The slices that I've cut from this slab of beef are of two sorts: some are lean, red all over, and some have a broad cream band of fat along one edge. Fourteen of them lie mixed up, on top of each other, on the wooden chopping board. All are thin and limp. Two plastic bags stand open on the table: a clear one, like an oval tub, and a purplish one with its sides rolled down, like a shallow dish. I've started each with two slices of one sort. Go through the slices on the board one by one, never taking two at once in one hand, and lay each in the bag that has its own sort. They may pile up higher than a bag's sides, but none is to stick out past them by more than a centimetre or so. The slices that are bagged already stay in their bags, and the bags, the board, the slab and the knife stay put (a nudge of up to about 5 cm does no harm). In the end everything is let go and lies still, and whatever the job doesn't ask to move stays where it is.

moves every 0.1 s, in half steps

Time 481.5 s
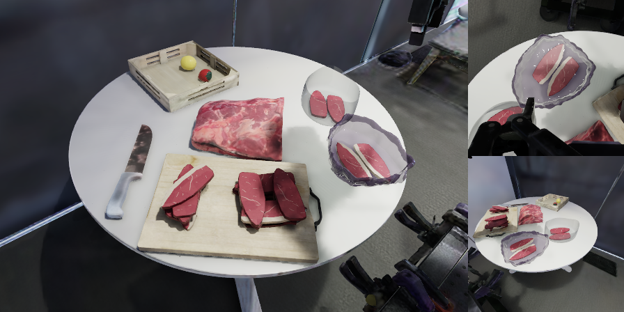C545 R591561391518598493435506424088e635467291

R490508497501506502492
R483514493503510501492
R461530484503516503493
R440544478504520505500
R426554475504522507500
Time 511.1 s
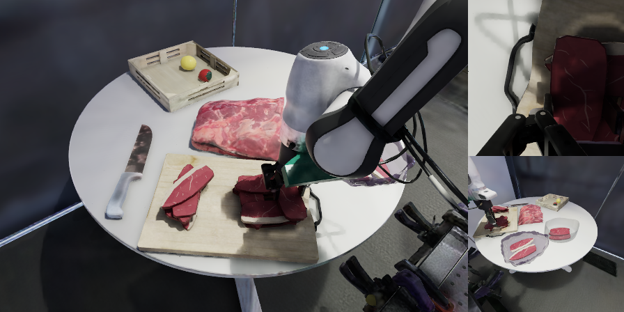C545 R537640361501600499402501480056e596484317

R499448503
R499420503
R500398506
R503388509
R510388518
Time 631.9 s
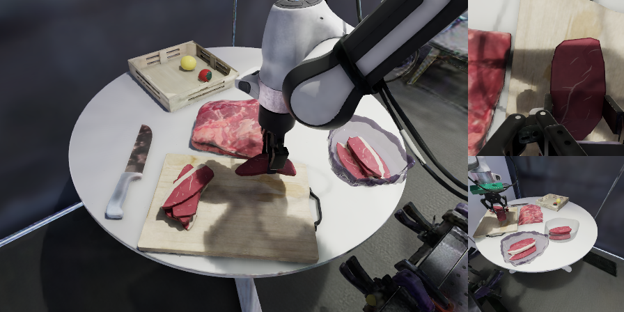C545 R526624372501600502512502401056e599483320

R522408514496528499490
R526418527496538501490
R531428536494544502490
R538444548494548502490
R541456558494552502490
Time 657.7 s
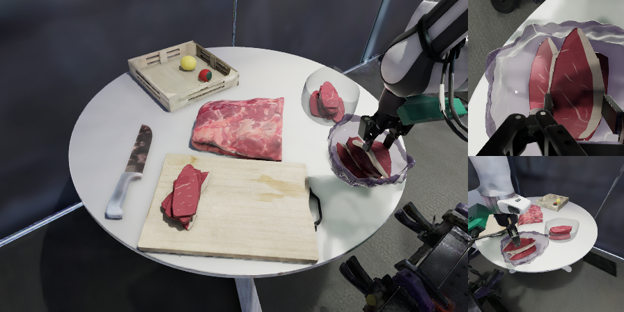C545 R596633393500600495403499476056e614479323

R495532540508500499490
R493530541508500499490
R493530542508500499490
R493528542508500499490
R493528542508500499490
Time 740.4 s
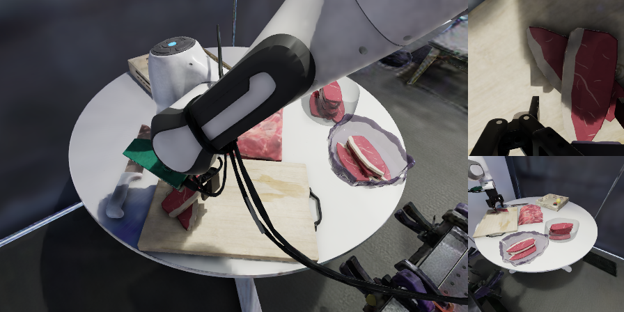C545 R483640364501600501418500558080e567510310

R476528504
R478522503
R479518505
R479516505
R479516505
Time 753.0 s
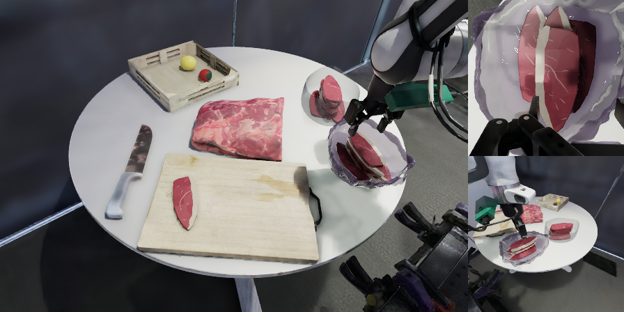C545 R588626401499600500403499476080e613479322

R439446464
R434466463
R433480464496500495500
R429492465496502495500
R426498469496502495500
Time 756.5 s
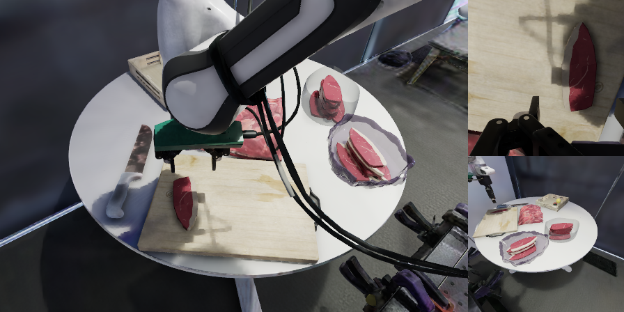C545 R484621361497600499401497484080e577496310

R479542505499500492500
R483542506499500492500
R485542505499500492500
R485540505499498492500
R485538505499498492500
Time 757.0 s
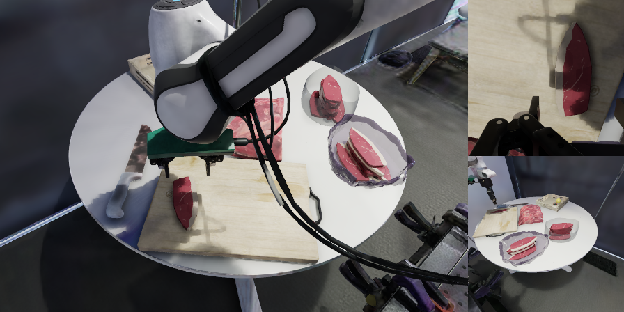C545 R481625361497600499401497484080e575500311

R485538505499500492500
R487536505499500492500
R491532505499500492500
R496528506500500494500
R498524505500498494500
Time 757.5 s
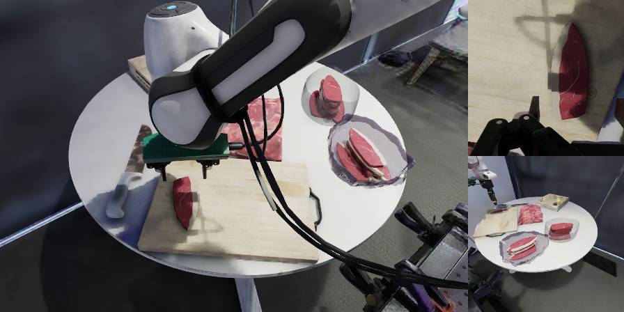C545 R479627361497600499401497485080e573502311

R498522505500498494500
R498520505500498494500
R498520507500498494500
R500520506500500494500
R500514506
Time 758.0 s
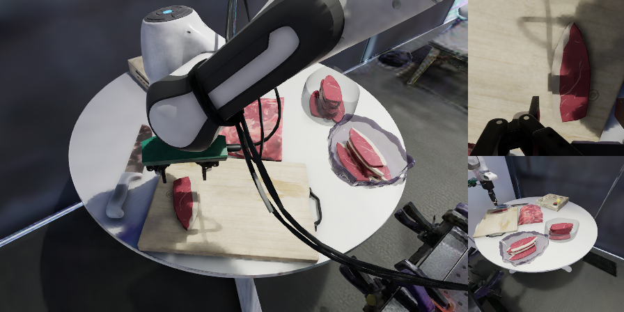C545 R479629361499600499401499484080e572504312

R499508504
R499502504
R501498504
R503496501
R502496499
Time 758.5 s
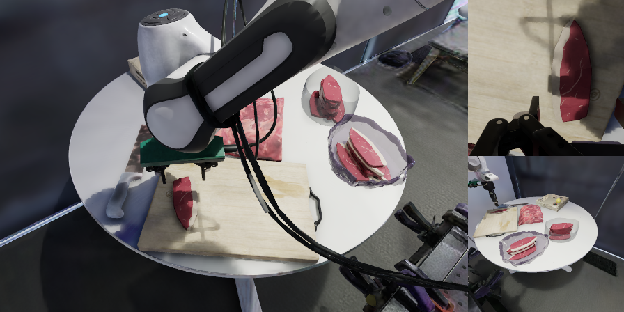C545 R479630362500600499401500485080e571505312

R503498497
R503498497
R503498497
R503498497
R503498497
R503498497
R503498497
R503498497
R503498497
R504498499
R504498499
R504498499
R502518495500496500500
R502540493500492500500
R499554492502490499500
R493562498503490501500
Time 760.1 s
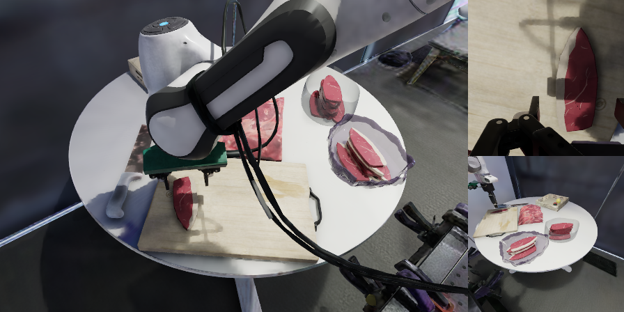C545 R480633359503600498401502483080e571506312

R486562503503490503500
R484548508502490506500
R482542510502492506500
R481536513503492508500
R479534513503492508500
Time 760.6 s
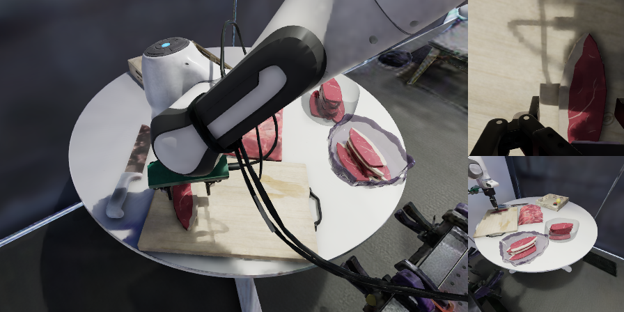C545 R481640358503600498402503481080e569509313

R479536513502494506500
R481536511502494506500
R479536512502494506500
R477534512503494508500
R475528515503494508500
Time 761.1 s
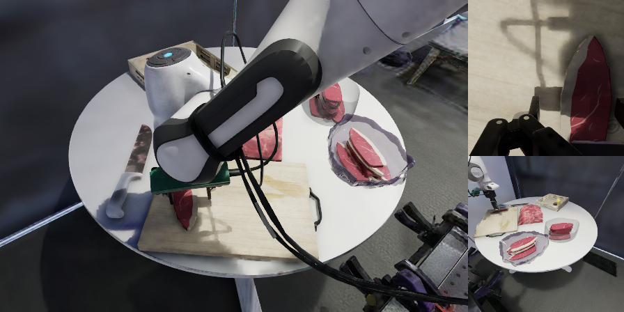C545 R482643358503600498402503481080e568510313

R475522515502494506500
R477518514502494506500
R475516515502494506500
R477516514502494506500
R477516514502494506500
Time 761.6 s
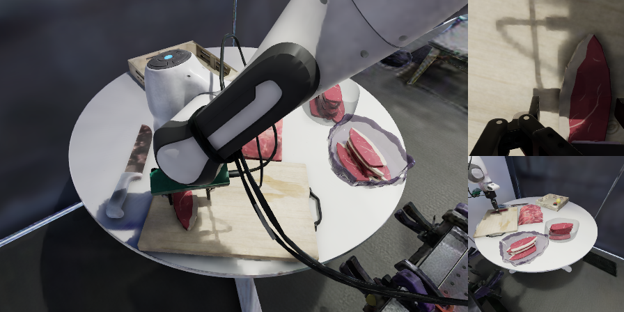C545 R481644358502600499402502480080e568511313

R479516513502496506500
R486512509
R491508503
R496502499
R497496497
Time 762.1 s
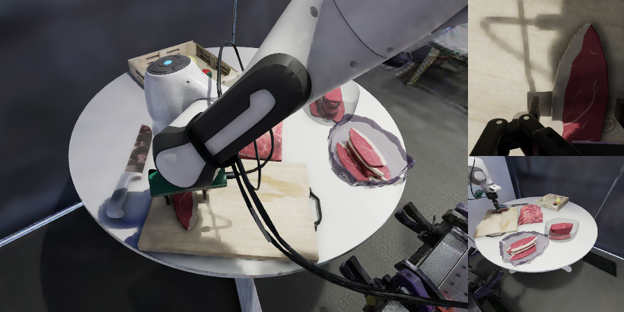C545 R479646360501600500402501479080e567514314

R499496496
R501496496
R503498497
R503498497
R503498497
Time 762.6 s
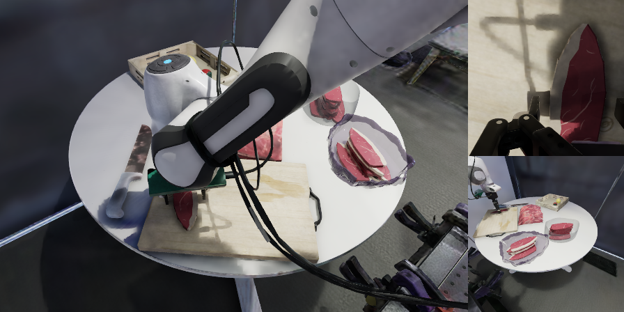C545 R478646360500600500402500479080e567514314

R503498497
R504498499
R504498499
R504498499
R504498499
R504498499
R504498499
R504498499
R504498499
R504498499499500498460
R504498499499500498460
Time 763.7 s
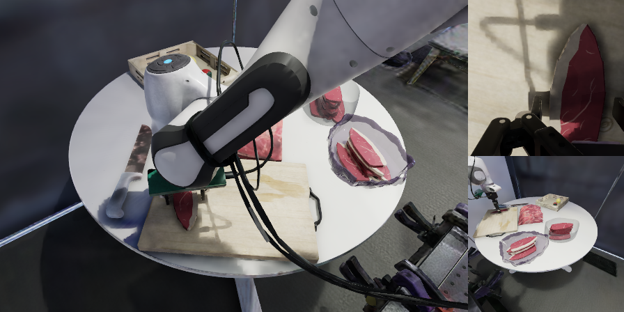C545 R478646360500600499402500479071e567514314

R504498499499500498460
R504498499499500498461
R504498499499500498471
R504498499499500498471
R504498499499500498471
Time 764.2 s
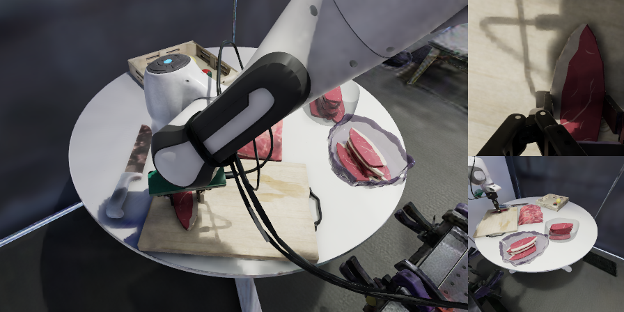C545 R478646360500600499402500479056e567514314

R504498499
R504498499
hold
hold
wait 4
R500486500
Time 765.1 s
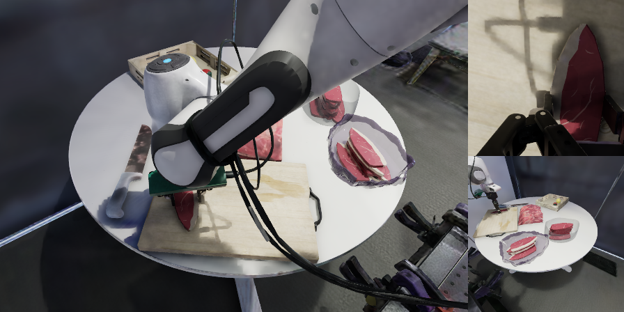C545 R479646360501600499402501479056e567513314

R500476500
R501448502
R501426502
R507412502
R513404502
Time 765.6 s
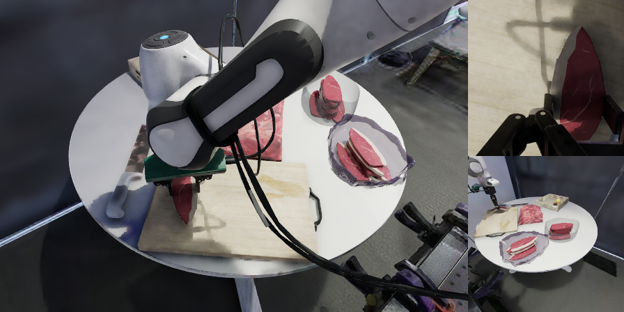C545 R478635360501600499402500479056e570508313

R527408505
R537412508
R551424514
R563432518
R576448523
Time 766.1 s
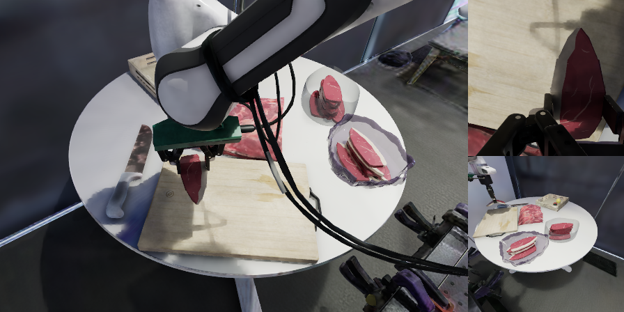C545 R485620363501600498402500479056e577497311

R583458526
R588472529503496501490
R589482531
R588490533
R584494535504498505490
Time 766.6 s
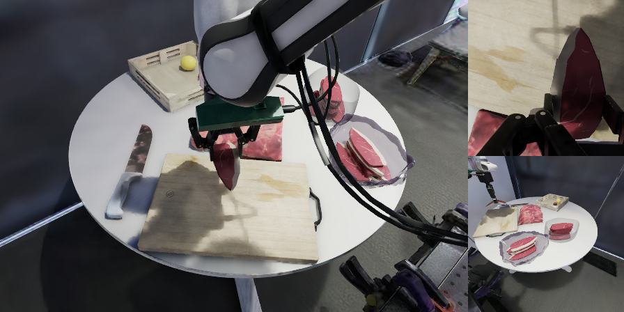C545 R501616367503600497402502479056e586489311

R582496535504498505490
R578496537506498504490
R576494537506498506490
R576494537506496506490
R577494539506496506490
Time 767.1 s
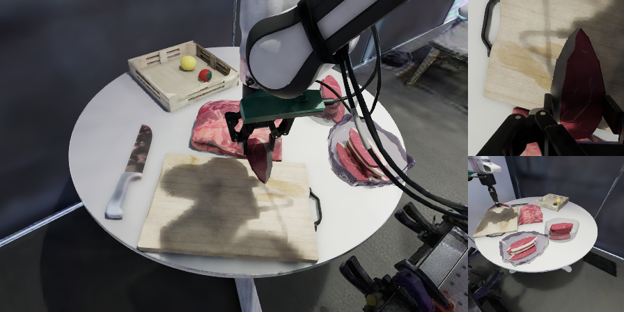C545 R520616373503600496402502478056e594483311

R577494539506498506490
R576492542506498506490
R574492542506498506490
R574492542506498506490
R572492543506498506490
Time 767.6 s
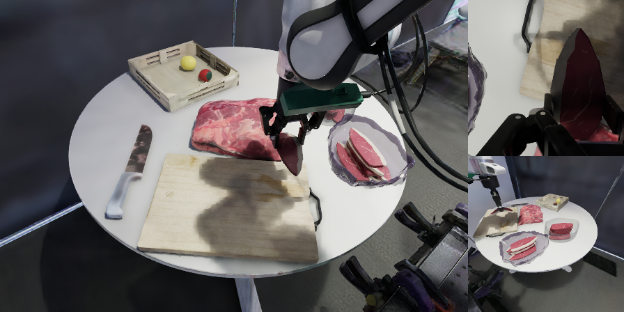C545 R537616379503600496403502478056e601479312

R572492543508498506490
R572492543508498506490
R572492543508496506490
R573490545508496506490
R573490547508496506490
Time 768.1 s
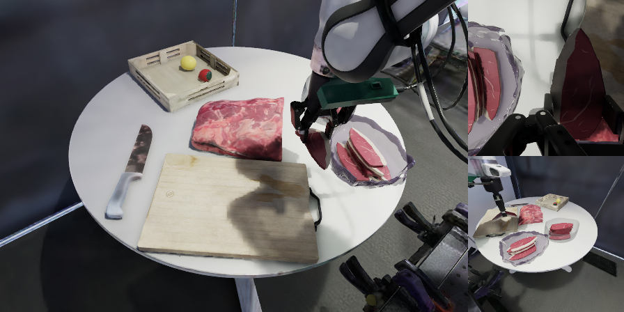C545 R553616384503600495403501477056e608476312

R574490549508498506490
R575490550508498506490
R575490550508498504490
R573490551508498504490
R573490551510498503490
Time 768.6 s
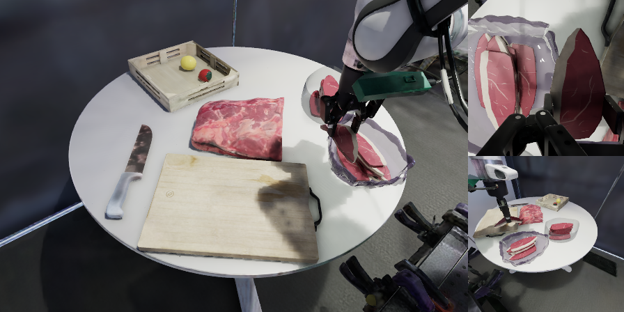C545 R568616389502600495403501477056e613475312

R573494551510498505490
R573496553510498505490
R573504553510498503490
R573510553510498503490
R564526552510498503490
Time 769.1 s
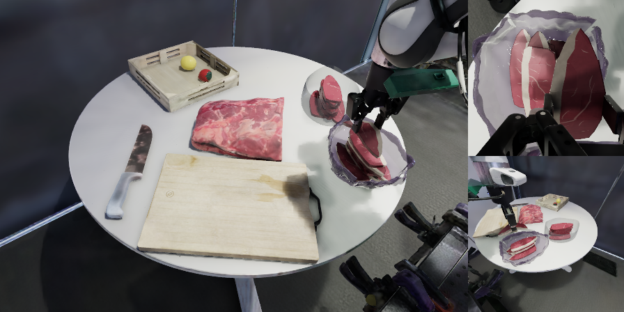C545 R586617394502600495403501476056e617474314

R560542551510498503490
R544558548510498503490
R531566546509498501490
R518566545508498499490
R504550541508498499490
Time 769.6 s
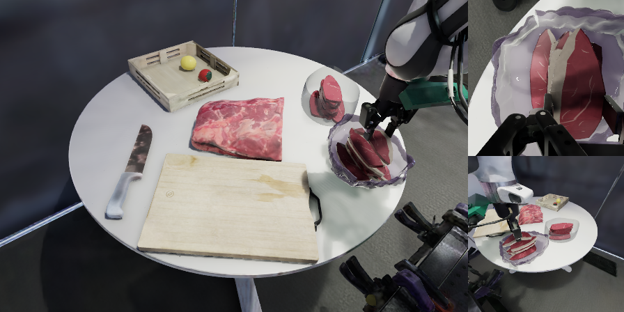C545 R595626396500600495403499476056e616476319

R495542540508498499490
R491536541509500501490
R489532542509500501490
R492530543509500501490
R492530543508498499490
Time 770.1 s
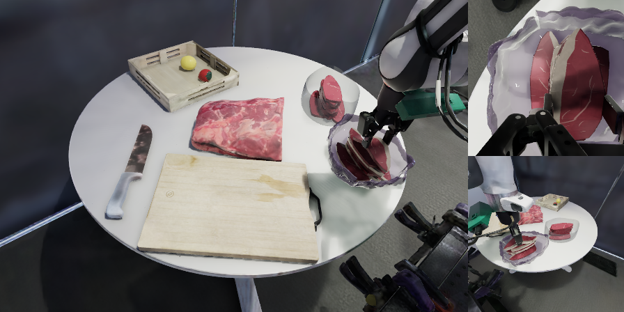C545 R596631396501600495403499476056e613479323

R490530546508498499490
R490530546509498501490
R490528546509500501490
R490524544509500501490
R490518544509500501490
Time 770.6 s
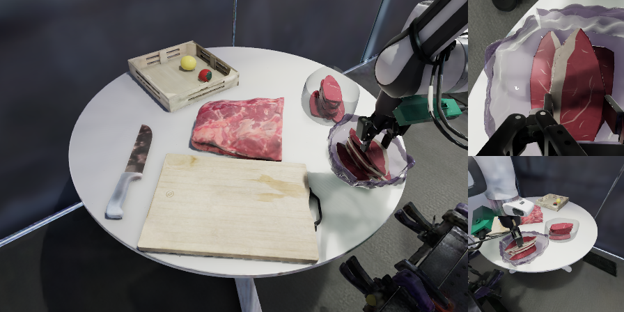C545 R596635396501600495403500476056e612481325

R490512544509498501490
R489510542509498501490
R489510542509500501490
R489510542509500501490
R491510535506500500490
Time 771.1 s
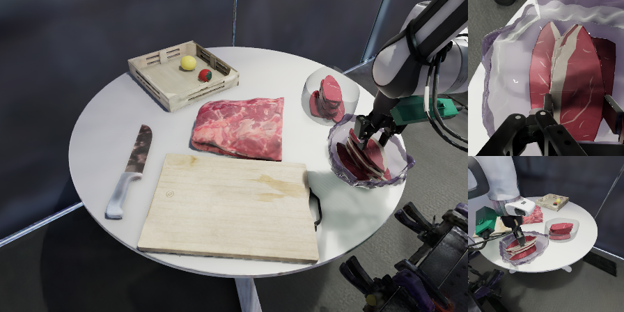C545 R595635399500600498403500476056e611481326

R494508525
R496506514
R498502505
hold
R501496497
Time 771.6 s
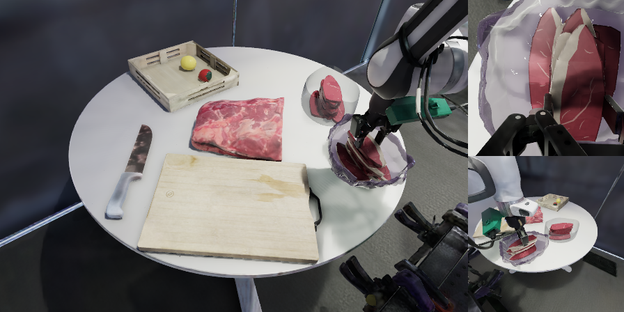C545 R594637402501600499403500476056e610483328

R501496496
R501496496
R501496496
R501496496
R501496496
R501496496
R501496496
R501496496
R501496496
R501496496
R501496496
R501496496
R501496497
R501498497
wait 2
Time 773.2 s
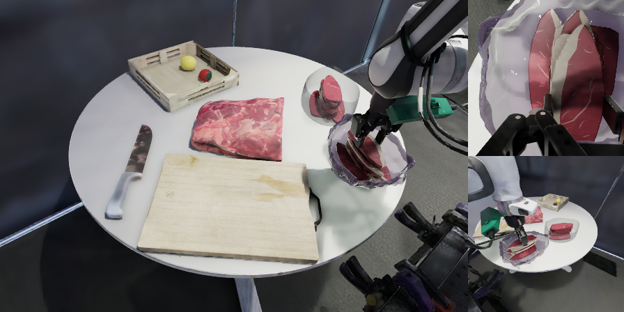C545 R594636401500600499403500476056e611483328

hold
hold
R502502499500500500524
R502502499500500500524
R500500500500500500524
R501500502500500500515
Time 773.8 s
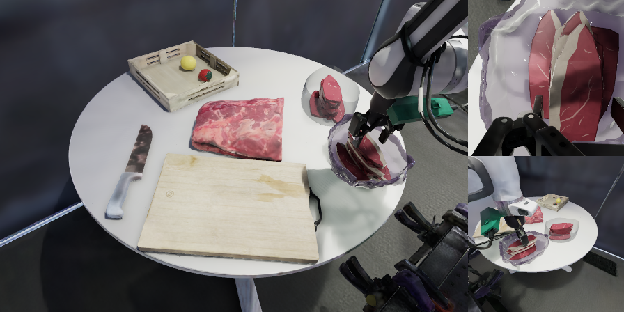C545 R594636401500600499403500476077e611483328

R501500502500500500506
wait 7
R500488500
R498476501
R500454500
R501434496
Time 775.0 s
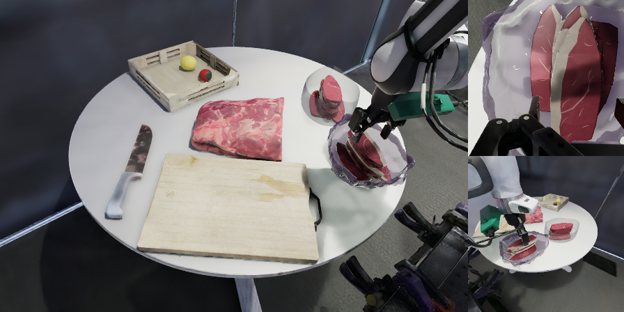C545 R595633403500600501403500476080e612481326

R501420489
R499414485
R498412482
R500414481
R500414481
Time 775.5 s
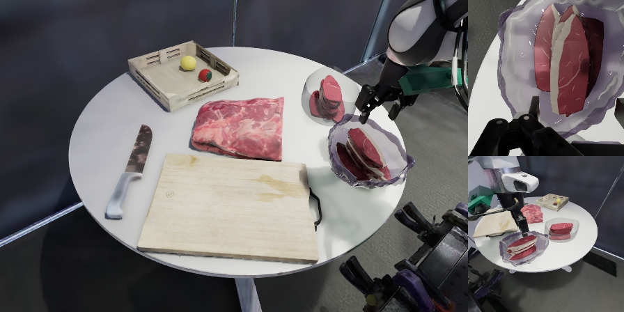C545 R594617404499600501403500476080e619475317

R502416480
R502416480
R500418483
R500442483
R499466485
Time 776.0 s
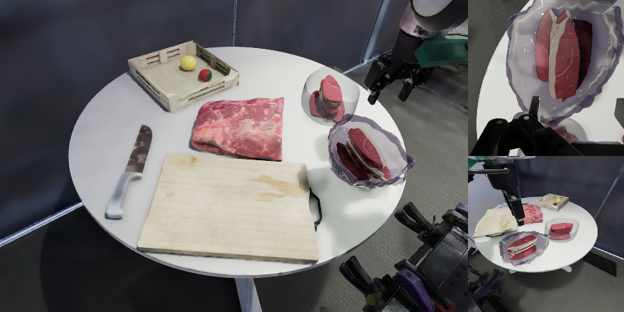C545 R594603403499600501403499476080e626471308

R500488487
R502500489496500495500
R502504489496500495500
R502502493
hold
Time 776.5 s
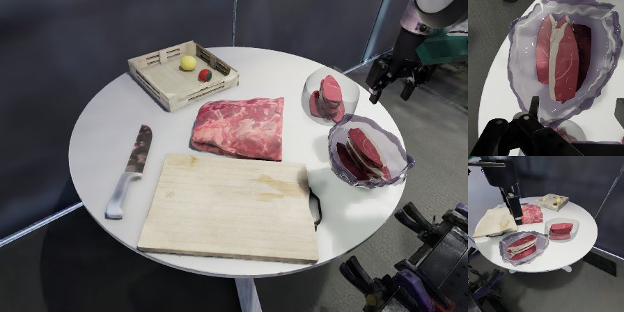C545 R594602401500600499403500476080e626470307

hold
hold
hold
hold
hold
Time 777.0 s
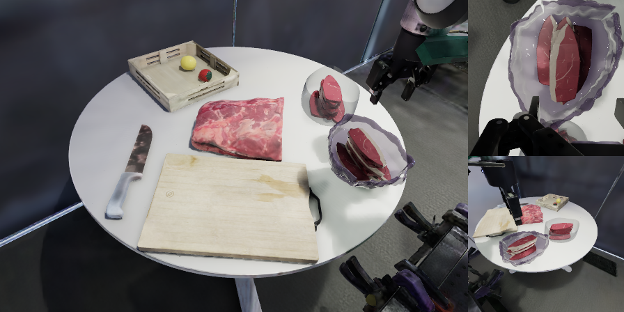C545 R595603401501600499403500476080e626470307

hold
hold
hold
hold
hold
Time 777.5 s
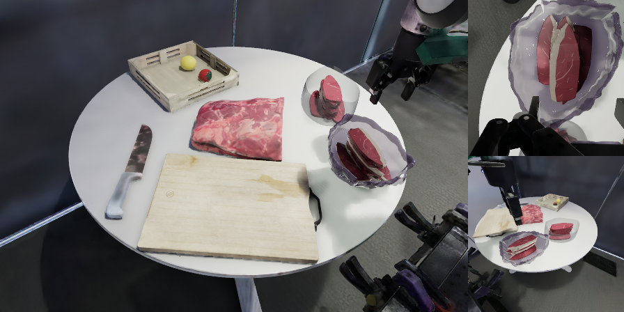C545 R595602401500600499403500476080e626470307

hold
hold
hold
hold
hold
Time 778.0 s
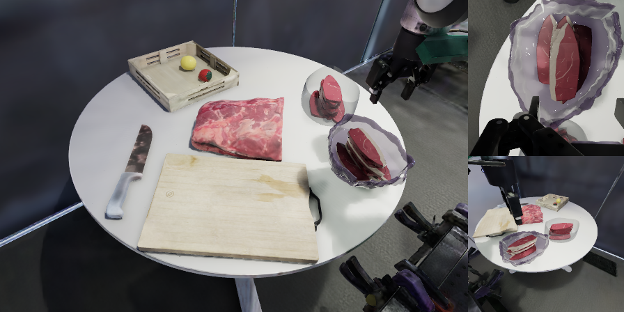C545 R595602401500600499403500476080e626470307

done
